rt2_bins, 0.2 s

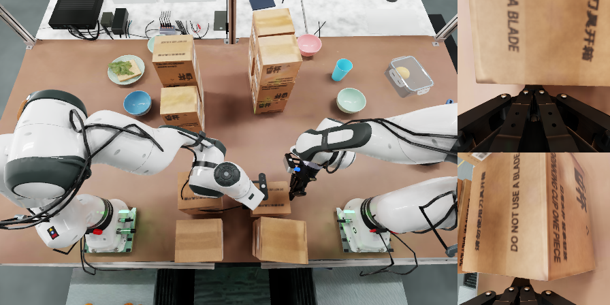R 67 -223 82, -59 32 -74, 79 2 -62, 0. L 72 -50 86, 0 -22 -97, -100 -4 1, 0. Camera -96 15 1025, 36 1 -93, 0 -100 -1

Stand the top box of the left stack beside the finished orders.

0 127 112 134 127 128 129 255 128 145 133 147 129 128 255
